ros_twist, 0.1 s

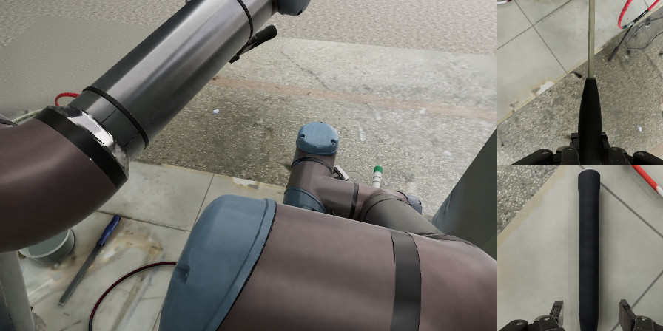R 500 -88 50, 0 -2 -100, -76 -65 1, 60. L 683 136 390, 20 12 -97, 58 79 21, 23. Camera 13 -71 835, 63 15 -76, 24 -97 0

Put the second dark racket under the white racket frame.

right_twist: {linear: {x: -0.001, y: -0.001, z: 0.010}, angular: {x: 0.00, y: 0.00, z: 0.00}}
right_gripper: {position: 0.060}
left_twist: {linear: {x: 0.000, y: 0.000, z: 0.000}, angular: {x: 0.00, y: 0.00, z: 0.00}}
left_gripper: {position: 0.000}
